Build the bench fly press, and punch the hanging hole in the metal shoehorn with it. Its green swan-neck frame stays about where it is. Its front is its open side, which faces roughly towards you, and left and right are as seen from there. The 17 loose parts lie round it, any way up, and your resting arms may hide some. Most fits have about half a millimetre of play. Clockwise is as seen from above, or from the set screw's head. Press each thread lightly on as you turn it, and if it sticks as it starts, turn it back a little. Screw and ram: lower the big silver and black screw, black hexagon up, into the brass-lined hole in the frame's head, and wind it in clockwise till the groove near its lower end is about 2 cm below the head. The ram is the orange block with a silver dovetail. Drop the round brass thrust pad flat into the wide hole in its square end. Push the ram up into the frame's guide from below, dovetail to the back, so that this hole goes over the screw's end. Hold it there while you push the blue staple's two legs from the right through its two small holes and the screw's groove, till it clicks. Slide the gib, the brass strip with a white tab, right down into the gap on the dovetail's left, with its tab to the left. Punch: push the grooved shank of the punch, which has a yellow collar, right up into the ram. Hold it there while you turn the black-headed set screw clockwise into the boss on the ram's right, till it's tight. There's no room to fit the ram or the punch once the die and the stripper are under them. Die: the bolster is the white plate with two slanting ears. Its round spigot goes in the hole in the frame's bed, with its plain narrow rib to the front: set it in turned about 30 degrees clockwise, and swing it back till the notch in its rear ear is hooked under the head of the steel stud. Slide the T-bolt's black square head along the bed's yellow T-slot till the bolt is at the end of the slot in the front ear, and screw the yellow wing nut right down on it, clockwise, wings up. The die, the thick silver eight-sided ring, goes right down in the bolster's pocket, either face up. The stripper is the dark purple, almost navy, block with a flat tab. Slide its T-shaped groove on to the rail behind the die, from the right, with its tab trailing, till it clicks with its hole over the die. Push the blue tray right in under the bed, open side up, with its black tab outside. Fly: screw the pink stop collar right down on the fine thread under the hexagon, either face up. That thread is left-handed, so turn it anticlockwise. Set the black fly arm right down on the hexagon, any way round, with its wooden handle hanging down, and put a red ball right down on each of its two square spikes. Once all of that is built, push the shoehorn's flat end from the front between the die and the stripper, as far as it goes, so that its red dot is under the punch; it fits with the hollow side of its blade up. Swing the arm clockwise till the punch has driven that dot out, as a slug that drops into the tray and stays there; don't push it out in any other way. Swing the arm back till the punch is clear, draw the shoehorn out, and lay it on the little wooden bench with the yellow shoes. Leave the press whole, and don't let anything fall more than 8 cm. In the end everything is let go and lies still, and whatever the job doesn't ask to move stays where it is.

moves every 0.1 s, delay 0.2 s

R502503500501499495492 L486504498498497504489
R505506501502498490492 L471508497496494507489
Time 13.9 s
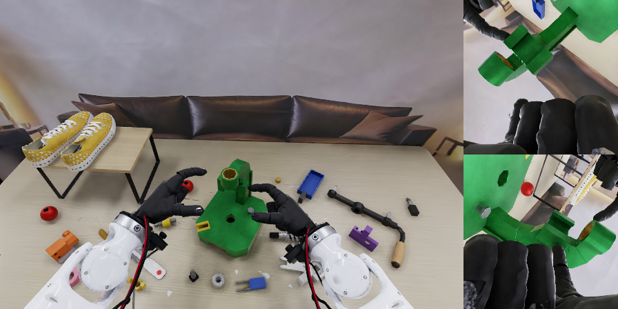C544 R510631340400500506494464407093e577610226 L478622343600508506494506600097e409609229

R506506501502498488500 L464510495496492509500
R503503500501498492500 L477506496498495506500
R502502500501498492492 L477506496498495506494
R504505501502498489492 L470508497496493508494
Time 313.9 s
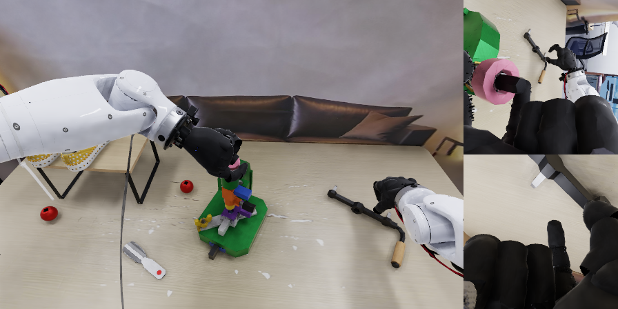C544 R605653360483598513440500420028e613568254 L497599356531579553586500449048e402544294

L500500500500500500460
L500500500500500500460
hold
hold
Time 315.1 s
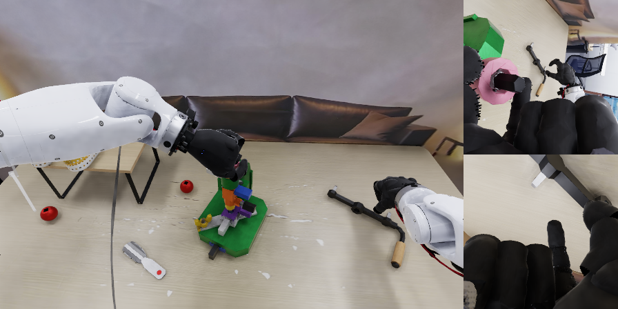C544 R605653360483598513440500420028e613568254 L497599356521579557594500466044e398545292

L499500499500485500490
L499500499500485500490
L498500498501486500490
L498500498501486500490
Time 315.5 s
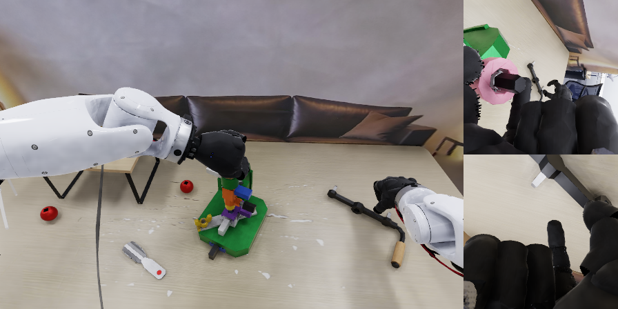C544 R605653360483598513440500420028e613568254 L497599356507579560599500488044e395547289

L499500499500485500490
L499500499500485500490
L499500499500485500490
L499500499500485500490
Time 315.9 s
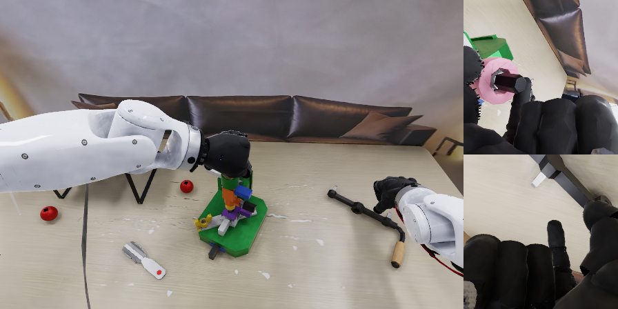C544 R605653360483598513440500420028e613568254 L496600356495579561600500507044e394548289

L499500499500485500490
L499499499500485500490
L499499499500485500490
L500499499500485500490
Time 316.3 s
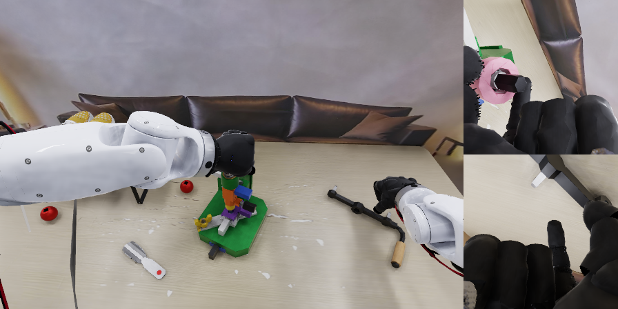C544 R605653360483598513440500420028e613568254 L496600356482579558595500530044e396551290

L500500499500485500490
L500500499501486500490
L500499499500486500490
L500499499500485500490
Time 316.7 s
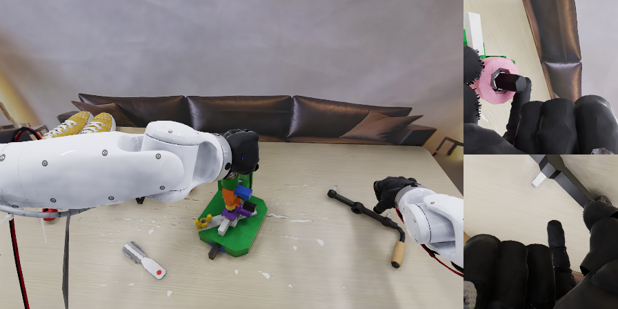C544 R605653360483598513440500420028e613568254 L495600356467579552585500553044e401554293

L500500499500485500490
L500500499500485500490
L500500499500485500490
L500500499500485500490
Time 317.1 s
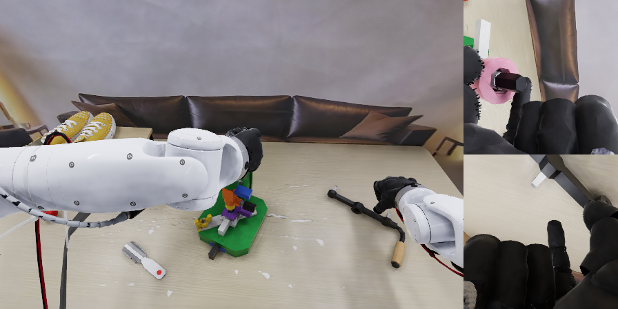C544 R605653360483598513440500420028e613568254 L495600356457579544571500570044e408556296

L500500499500484499490
L500500499500484499490
L500500500500491500490
hold
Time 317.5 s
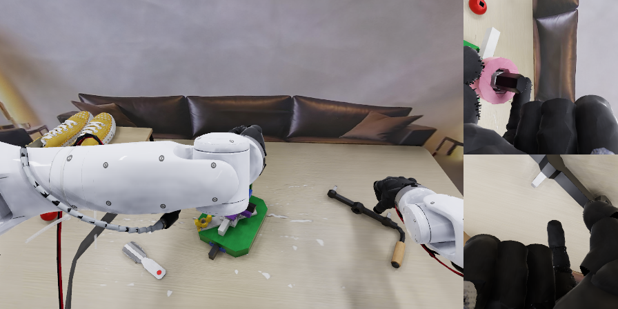C544 R605653360483598513440500420028e613568254 L494600355448579533553500585044e417558299

hold
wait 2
L500499500500500500515
L500499500500500500515
L500499500500500500512
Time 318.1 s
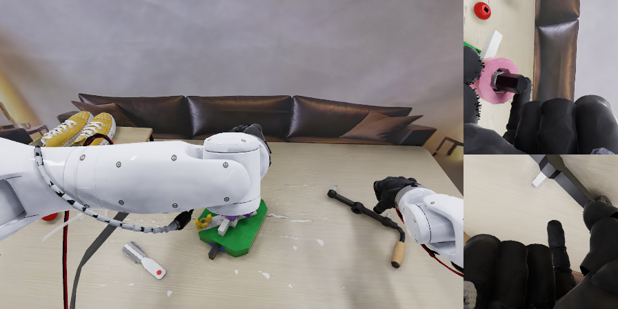C544 R605653360483598513440500420028e613568254 L494600355446579530549500587044e420559300

hold
hold
hold
hold
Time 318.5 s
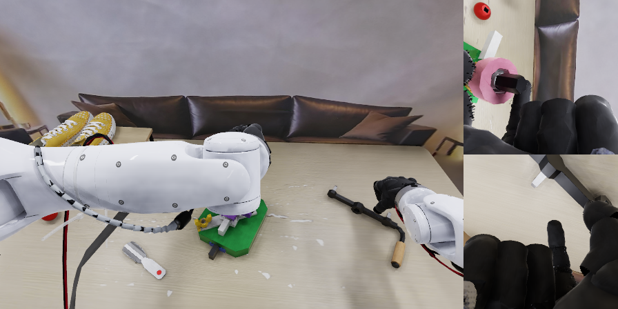C544 R605653360483598513440500420028e613568254 L494600355446579530549500587052e419558300

L501495500500508500500
L502490501500516500500
L498487502500518500500
L498488502500518500500
L498492502500518500500
L498497502500517500500
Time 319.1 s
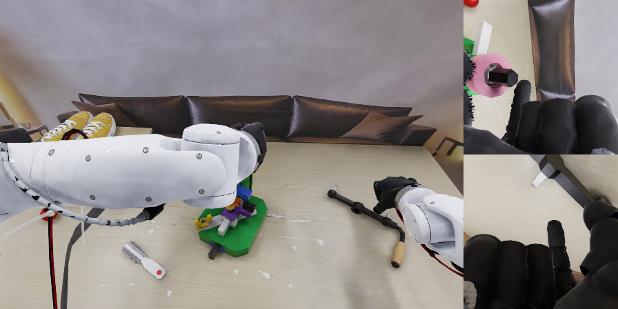C544 R605653360483598513440500420028e613568254 L496597355454579541567501574052e411556298

L497499502501517500500
L498501501500518500500
L497501501500517501500
L497501502500517501500
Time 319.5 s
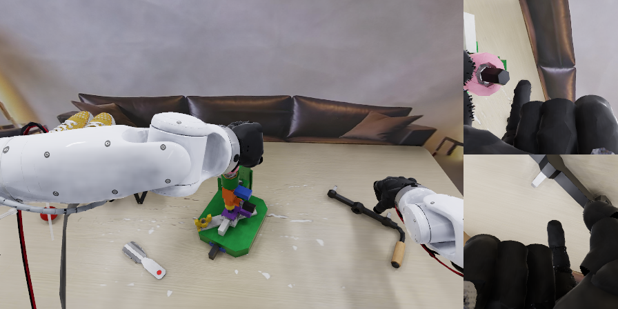C544 R605653360483598513440500420028e613568254 L496595356466579551583500556052e403553294

L497501502500517500500
L496501503500517500500
L496502503500517501500
L496501503500516501500
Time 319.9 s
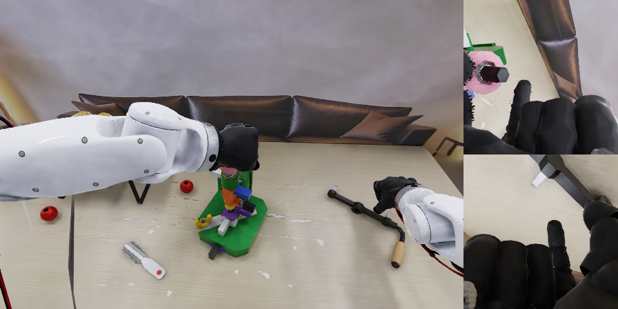C544 R605653360483598513440500420028e613568254 L497595355481579558595500531052e396550290

L497501503500516500500
L497501503500517500500
L496502503500517501500
L496501504500517501500
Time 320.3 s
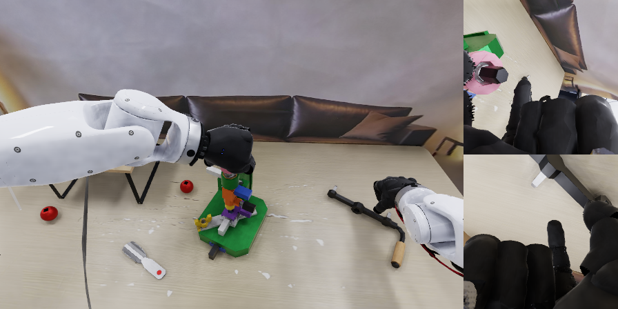C544 R605653360483598513440500420028e613568254 L498595355499579562600500501052e394547289

L499501503500517500500
L499501503500517500500
L499502502500517501500
L499501502500517501500
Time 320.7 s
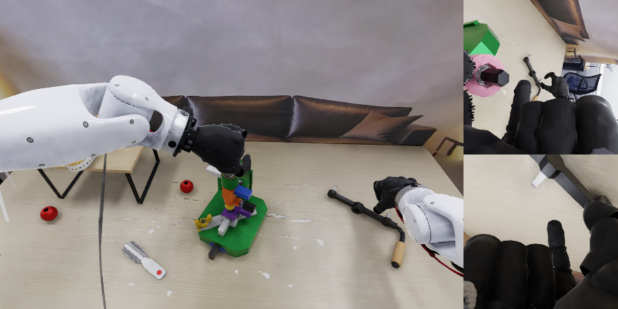C544 R605653360483598513440500420028e613568254 L497595355514579560598500478052e395545289

L500502502500517500500
L500504503500517500500
L499508503500516501500
L499509503500515501500
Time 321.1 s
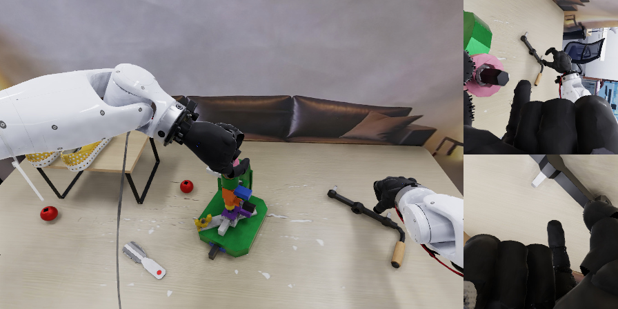C544 R605653360483598513440500420028e613568254 L498595355531579553587500450052e401544294

L499508502500511500500
L499508502500504500500
L499510501
L499508499
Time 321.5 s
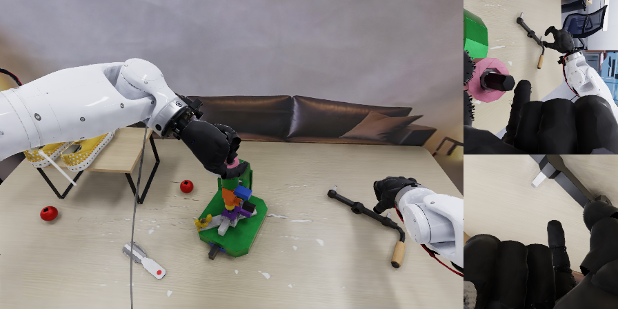C544 R605653360483598513440500420028e613568254 L498597355540578547576500435052e408545298

L499505499
L499503500
L499502500500500501460
L499502500500500501460
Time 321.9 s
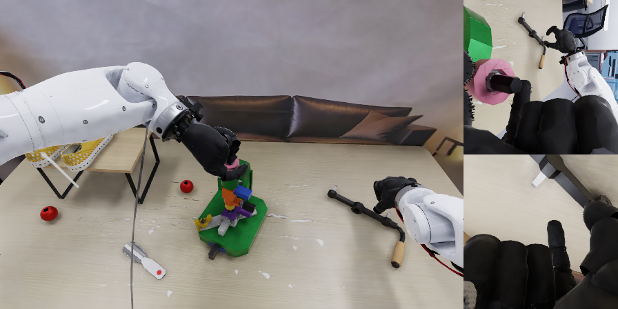C544 R605653360483598513440500420028e613568254 L498599356540579547576500435052e409545298

L499502499500500500461
L500502499500500500461
L499502500500500500461e501496500
hold
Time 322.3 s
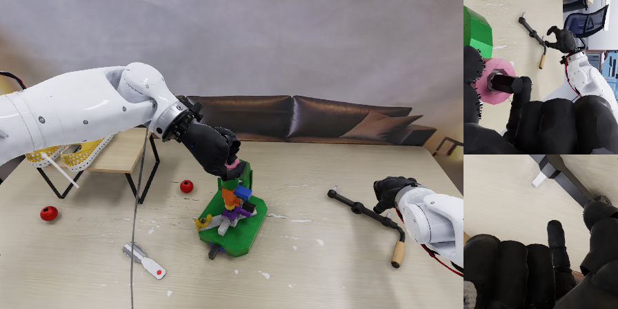C544 R605653360483598513440500420028e613568254 L498599356540579547576500435042e409545298

L498502500
hold
hold
L499503500500493501490
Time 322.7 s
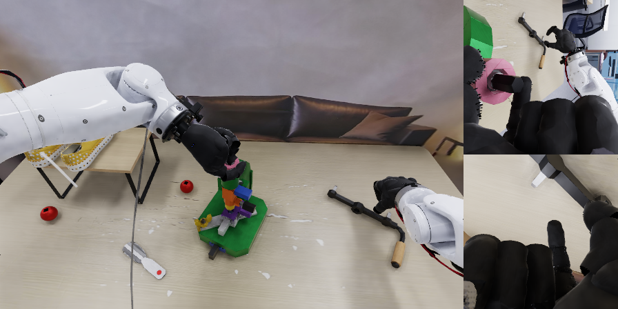C544 R605653360483598513440500420028e613568254 L498599356540579547576500435042e408544297

L498504500500486501490
L497504499500484501490
L496504499500484501490
L496504499499484501490
L497504499499484501490
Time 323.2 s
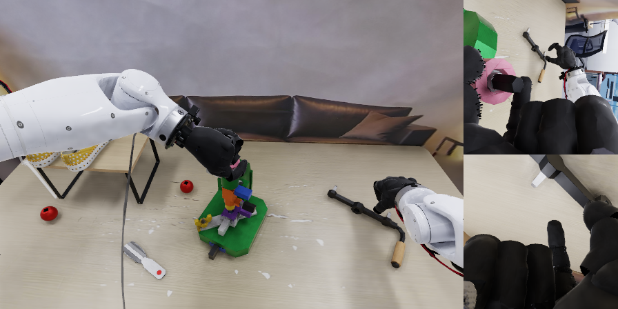C544 R605653360483598513440500420028e613568254 L498599356532579553585500448042e403544295

L497504498500485500490
L497504498500485500490
L497504498499484501490
L497504498499484501490
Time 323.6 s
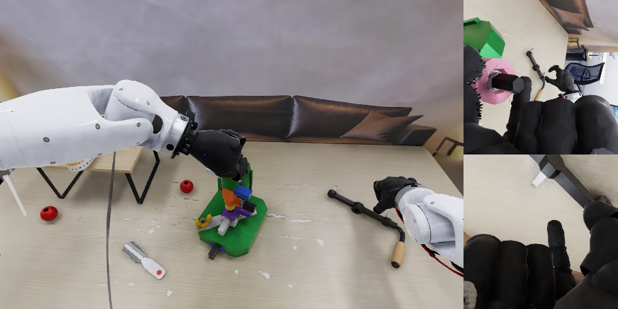C544 R605653360483598513440500420028e613568254 L497599356519579559595500469042e397545291

L497504498500484500490
L497504498500484500490
L497504498499485501490
L498504498499485501490
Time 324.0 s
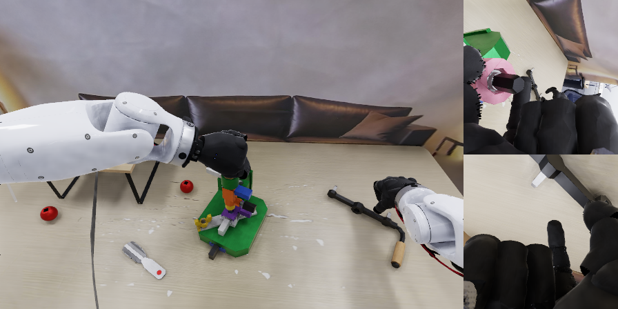C544 R605653360483598513440500420028e613568254 L497599357502579562600500496042e394547289

L498504498500484500490
L498503498500484500490
L498504498499485500490
L499504498499485501490
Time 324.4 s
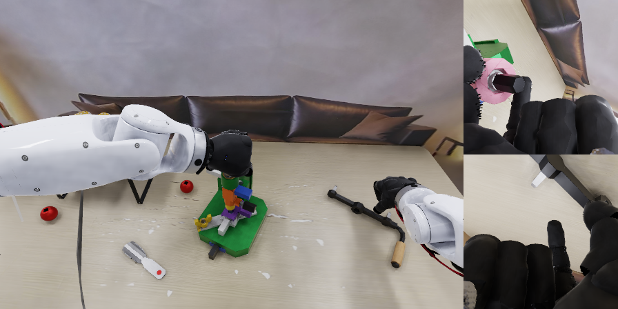C544 R605653360483598513440500420028e613568254 L496600357488579560598500520042e395549289

L499503498499484501490
L499503497500484500490
L499503498500485500490
L499504498499485500490
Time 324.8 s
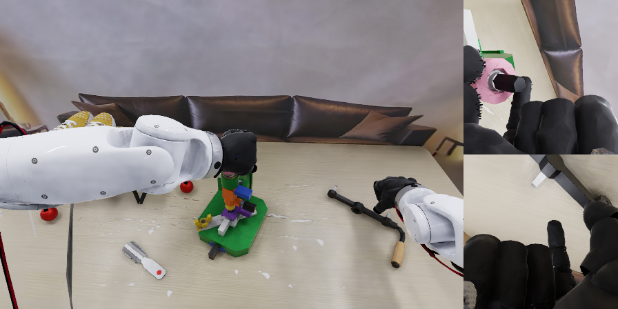C544 R605653360483598513440500420028e613568254 L495600356474579556591500542042e398552291

L499504498499484500490
L499503497499484501490
L499503498499484501490
L499504498499484500490
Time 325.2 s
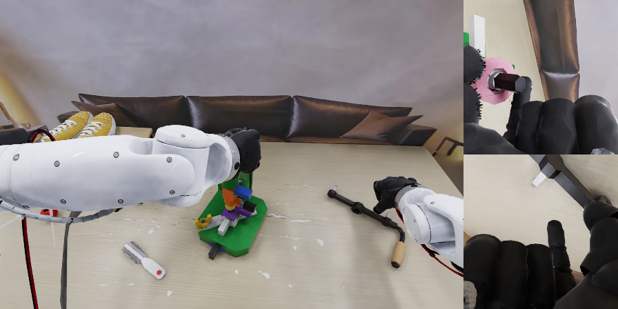C544 R605653360483598513440500420028e613568254 L495600356464579549580499560042e403554294

L499503498499484500490
L499503498499484500490
L500503498499484500490
L500503498499484500490
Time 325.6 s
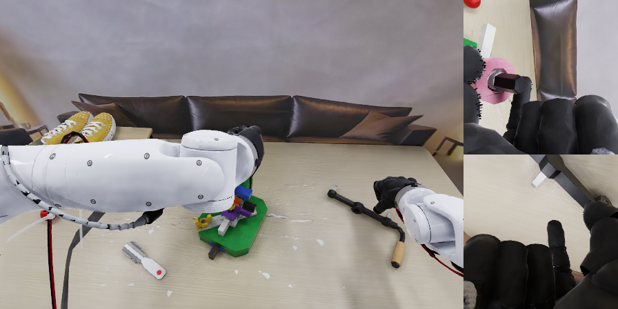C544 R605653360483598513440500420028e613568254 L494600356452579538562500579042e413557298

L500502498499484500490
L499502498499484500490
L500503498499491500490
L500503499
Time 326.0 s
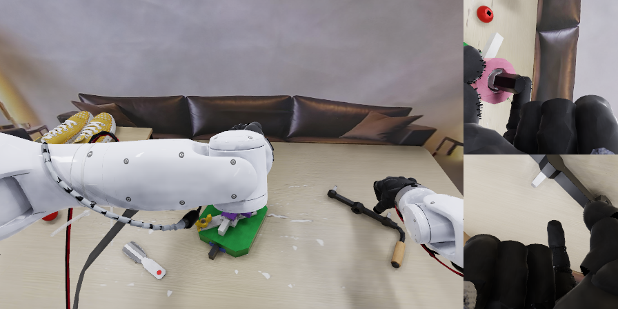C544 R605653360483598513440500420028e613568254 L494600355445579527544500590042e422558301

L500503499
L500503499
L500503499
L500503499
L500503499
L500503499
L500503499500500500518
L500503499500500500518
L500503499499500500514
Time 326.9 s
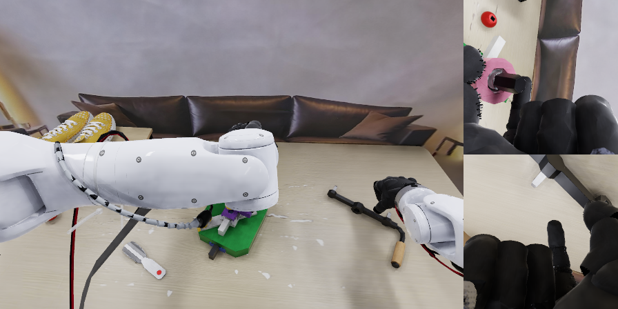C544 R605653360483598513440500420028e613568254 L494600355443579523537500593042e425558301

hold
hold
hold
hold
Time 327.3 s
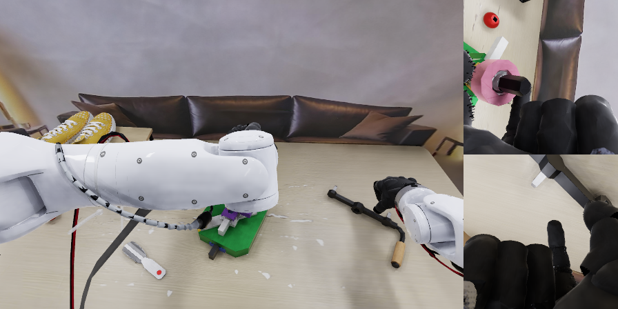C544 R605653360483598513440500420028e613568254 L494601355443579522537501593052e424558301

L501496500501508501500
L502493501501515501500
L498490501501518501500
L498489501501518500500
L498493501500518500500
L498497501500518500500
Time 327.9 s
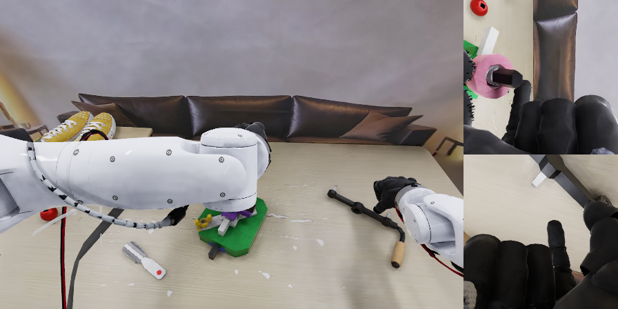C544 R605653360483598513440500420028e613568254 L495598355448579533553500585052e419557300

L497499501500517500500
L497500501501517501500
L497500501501518501500
L497500501500518500500
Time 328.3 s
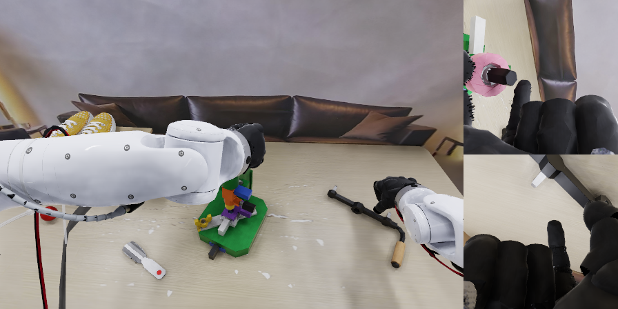C544 R605653360483598513440500420028e613568254 L496597356460579547576500565052e406553296

L497500502500517500500
L497500502500517501500
L496500502500517501500
L496500503500517500500
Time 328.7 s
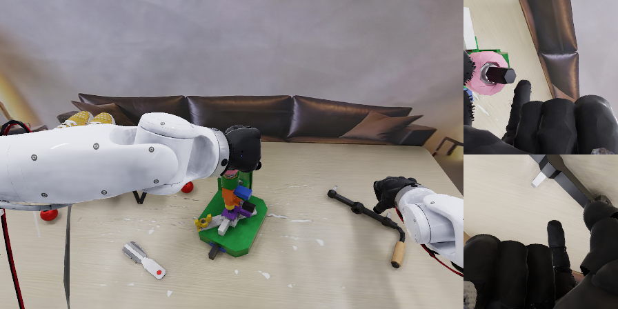C544 R605653360483598513440500420028e613568254 L497597355475579556591500541052e398551292

L496501503500517500500
L496501503501517501500
L497500503501517501500
L497500503500517501500
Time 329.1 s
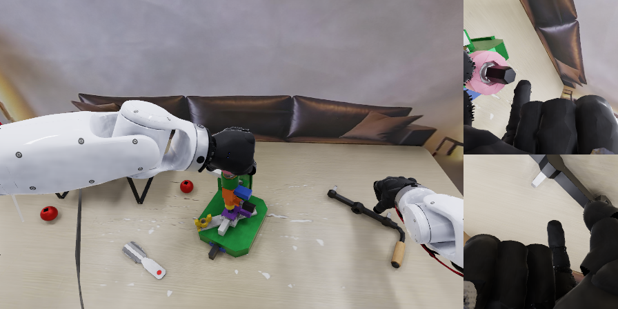C544 R605653360483598513440500420028e613568254 L497597355489579560598500518052e394548289

L497500504500517500500
L497500504500517500500
L498501503500517501500
L499500503500517501500
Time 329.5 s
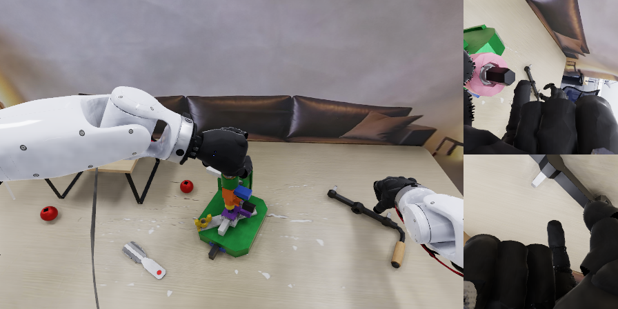C544 R605653360483598513440500420028e613568254 L497596355508579561599500487052e394546289

L500500503500517500500
L500500503501517500500
L499503503501517500500
L499504503500517501500
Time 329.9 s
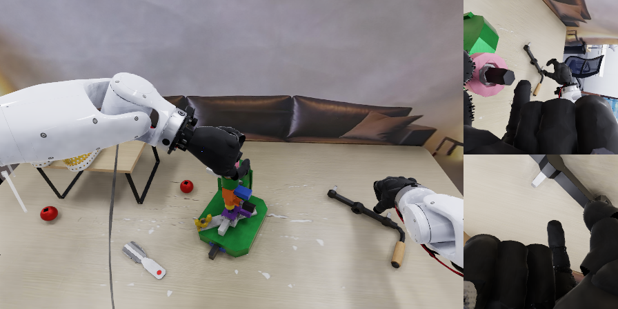C544 R605653360483598513440500420028e613568254 L498596355522579557593500464052e397544291

L499506503500517501500
L500507503501516500500
L500507503500510500500
L499508502500503501500
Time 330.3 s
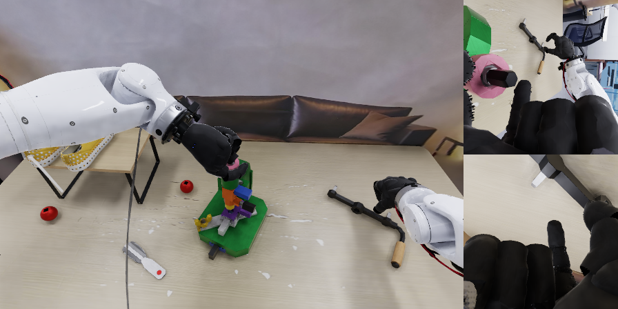C544 R605653360483598513440500420028e613568254 L498597355538578549579500438052e405544296

L499508501
L499507500
L500505499
L500502500
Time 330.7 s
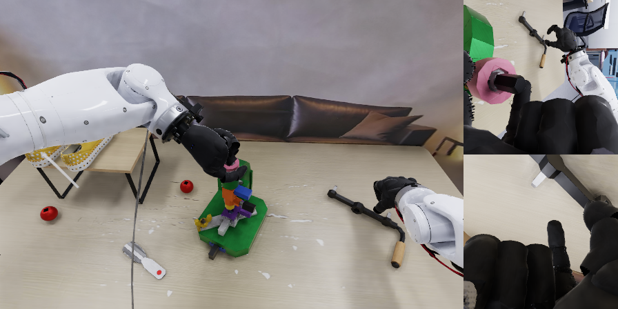C544 R605653360483598513440500420028e613568254 L498600355541578547575500434052e409545298

L500501500500500500460e502496501
L500501500500500500460
L499501501500500501460
L499501501500500501460
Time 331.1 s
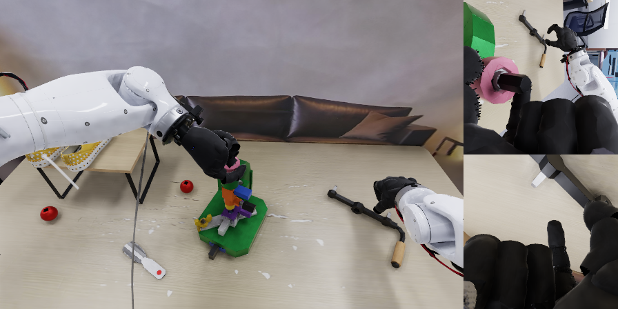C544 R605653360483598513440500420028e613568254 L498601355541579546575500434044e409545298

L499501501500500500460
hold
hold
hold
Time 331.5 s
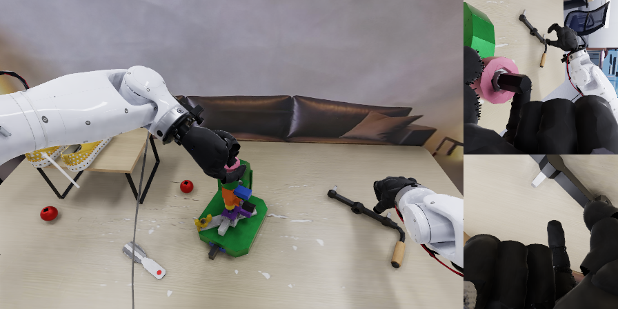C544 R605653360483598513440500420028e613568254 L498601355541579546575500434044e409544298

hold
L498499501501493501490
L498498502501486501490
L497498502501484501490
L497498502501484500490
L497498502501483500490
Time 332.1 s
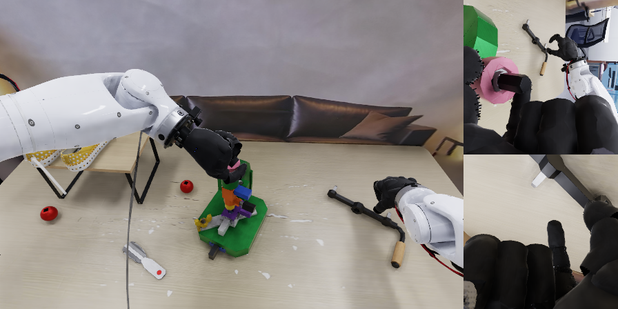C544 R605653360483598513440500420028e613568254 L498601355534579551583500444043e405544296

L497498501500483500490
L497498501500484500490
L497498501501484500490
L497498501501483500490
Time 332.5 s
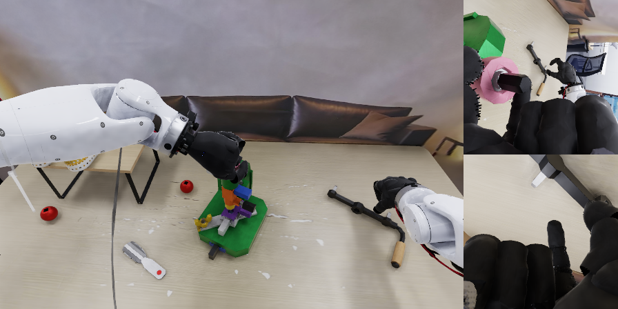C544 R605653360483598513440500420028e613568254 L497600356521579557594500465043e399544292

L497498501501483500490
L497498501501484501490
L497498501500484501490
L496498501500484500490
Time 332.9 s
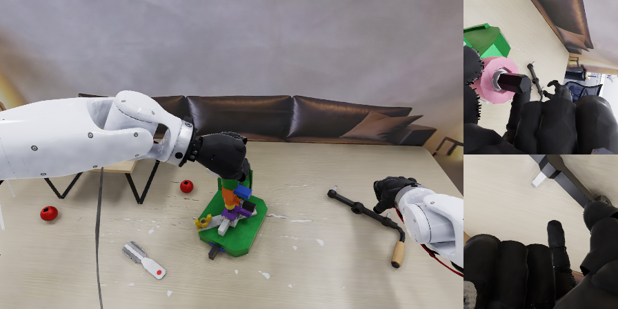C544 R605653360483598513440500420028e613568254 L497600356507579561599500489043e395545290

L496498500501484500490
L497498500501483500490
L497498500501483500490
L498498500500484501490
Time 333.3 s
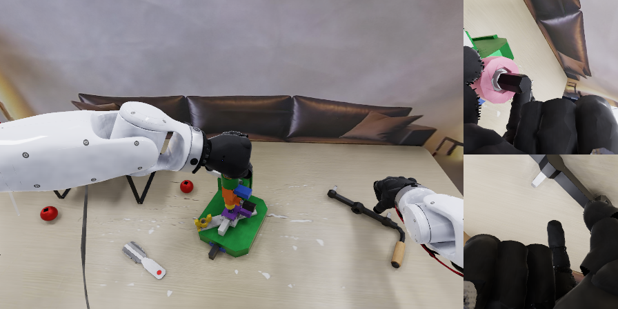C544 R605653360483598513440500420028e613568254 L496600356492579561599500513043e395547289

L498498500500484501490
L498498500501484500490
L498498500501484500490
L498498500500484501490
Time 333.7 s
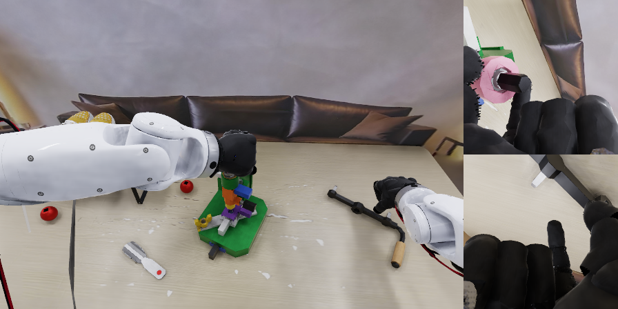C544 R605653360483598513440500420028e613568254 L496600356477579557593501537043e397550291

L498498500500484501490
L498498500501484500490
L498498500501484500490
L498498500500483501490
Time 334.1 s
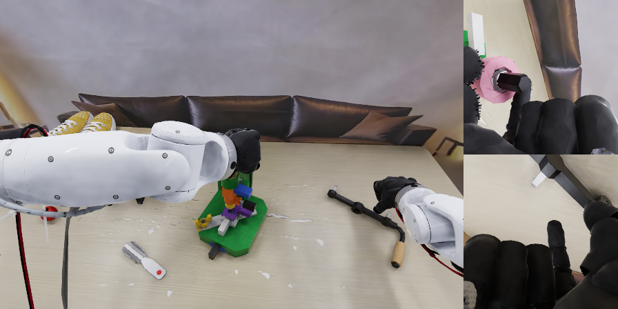C544 R605653360483598513440500420028e613568254 L495599356464579550582501557043e403552294

L498498500500483501490
L498499500500484500490
L498499500500484500490
L498499500500483501490
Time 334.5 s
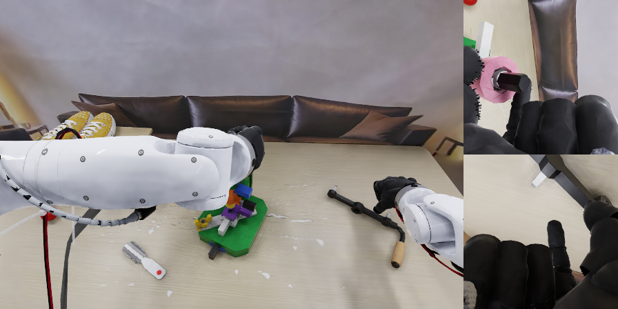C544 R605653360483598513440500420028e613568254 L495599356453579540566501575043e412554298

L498499499500483501490
L500500500500500500490
L500500500500500500490
L498500499500496500490
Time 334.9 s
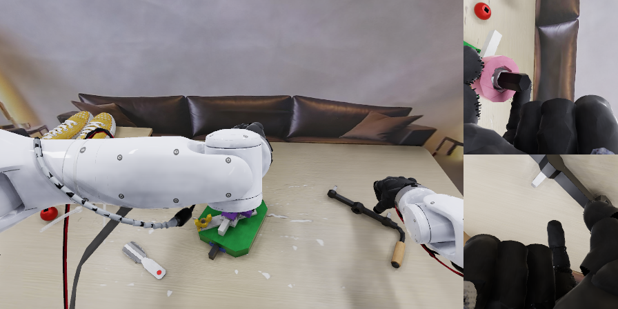C544 R605653360483598513440500420028e613568254 L495599355446579530550501586043e420556301

hold
hold
hold
L499500500500500500514
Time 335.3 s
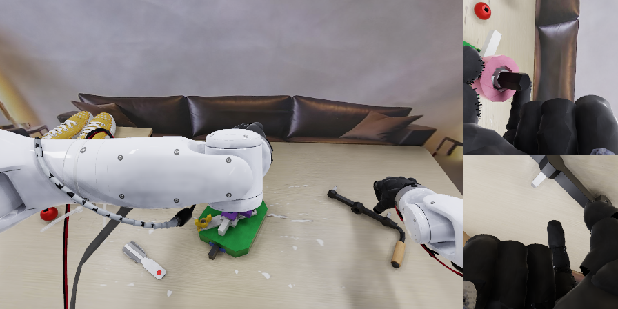C544 R605653360483598513440500420028e613568254 L495599355446579530549501587043e420556301

L499500500500500500514
L499500500500500500511
hold
hold
hold
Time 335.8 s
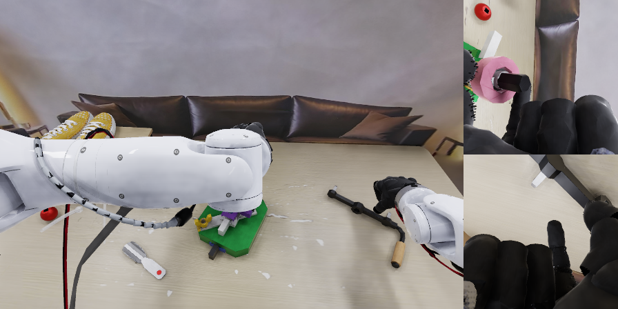C544 R605653360483598513440500420028e613568254 L494599355446579529549501587050e420556301

hold
L503495498500499500500
L504490497501498500500
L506488498501498499484
L505490498501498499484
L503495499501499500488
